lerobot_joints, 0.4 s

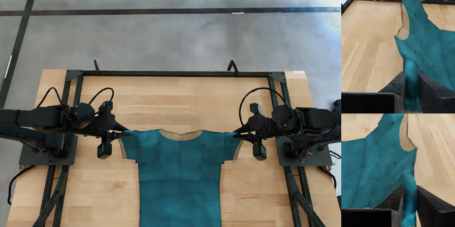R joints 1 36 28 -26 2 2, 10 -201 184, 5 82 -56, 100 -7 -2, 12. L joints 5 43 32 -22 -2 -2, 12 180 189, 6 -84 -54, -100 -8 1, 12. Camera -314 42 1051, 42 -2 -91, 0 -100 2
{"right_j1.pos": 0.5, "right_j2.pos": 35.8, "right_j3.pos": 28.4, "right_j4.pos": -26.1, "right_j5.pos": 1.8, "right_j6.pos": 2.3, "right_grip.pos": 14, "left_j1.pos": 5.1, "left_j2.pos": 43.0, "left_j3.pos": 32.0, "left_j4.pos": -22.2, "left_j5.pos": -1.6, "left_j6.pos": -2.2, "left_grip.pos": 15}

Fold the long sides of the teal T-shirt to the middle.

{"right_j1.pos": -28.2, "right_j2.pos": 46.0, "right_j3.pos": 17.9, "right_j4.pos": -8.8, "right_j5.pos": -20.1, "right_j6.pos": -12.2, "right_grip.pos": 0, "left_j1.pos": 30.5, "left_j2.pos": 51.8, "left_j3.pos": 21.5, "left_j4.pos": -5.9, "left_j5.pos": 18.1, "left_j6.pos": 9.8, "left_grip.pos": 0}
